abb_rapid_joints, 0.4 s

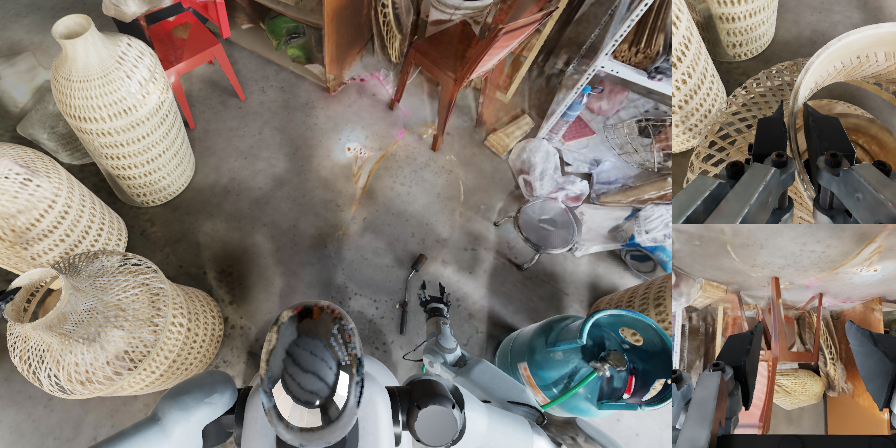R joints -118 21 37 134 -115 -7 -46, 366 -357 384, 83 -14 -53, 17 99 0, 50. L joints 17 47 43 -78 -94 9 62, 251 725 709, 77 -7 -64, -9 -100 0, 11. Camera 10 -22 1554, 44 -1 -90, 0 -100 1
T_ROB_R: MoveAbsJ [-118.1,20.6,36.6,134.0,-115.5,-6.5,-46.4], vmax, fine, tool0;
T_ROB_R: g_MoveTo 49.9;
T_ROB_L: MoveAbsJ [16.9,46.9,43.1,-78.1,-94.0,9.0,61.7], vmax, fine, tool0;
T_ROB_L: g_MoveTo 10.8;

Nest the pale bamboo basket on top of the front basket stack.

T_ROB_R: g_MoveTo 50.3;
T_ROB_L: MoveAbsJ [16.0,46.1,45.0,-79.1,-93.6,7.5,60.1], vmax, fine, tool0;
T_ROB_L: g_MoveTo 0.0;
